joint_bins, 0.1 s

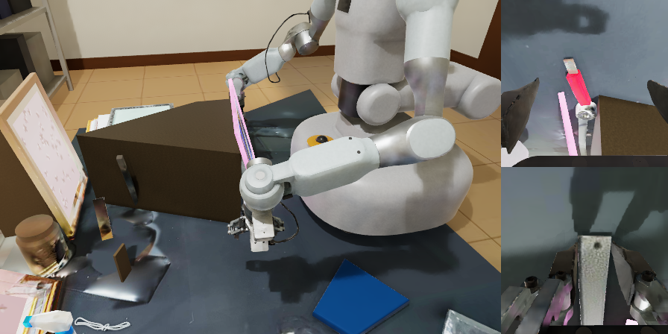R joints -51 52 21 44 133 -21 58, 302 -529 15, 0 11 -99, -100 9 1, 29. L joints 47 -60 -17 -70 -145 10 -80, 392 257 126, -5 -42 -90, 99 -12 0, 92. Camera 548 946 818, -17 -82 -54, -98 20 0

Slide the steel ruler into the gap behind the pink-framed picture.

126 130 129 132 130 130 130 0 128 128 128 128 128 128 128 255
